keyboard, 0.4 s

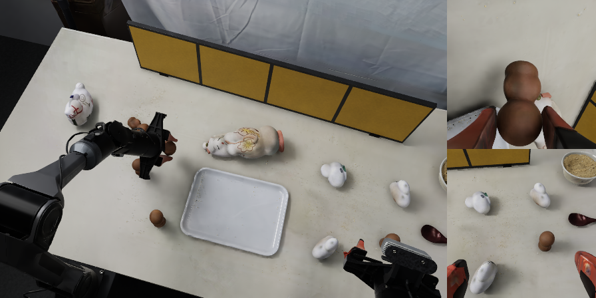R 318 757 132, 29 66 69, 93 -2 -37, 99. L -141 889 426, 45 84 30, 26 -45 86, 37. Camera 985, 0 90 43, 100 0 0

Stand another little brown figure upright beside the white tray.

L> a1 f7 s46 k17 q11 l8 x5
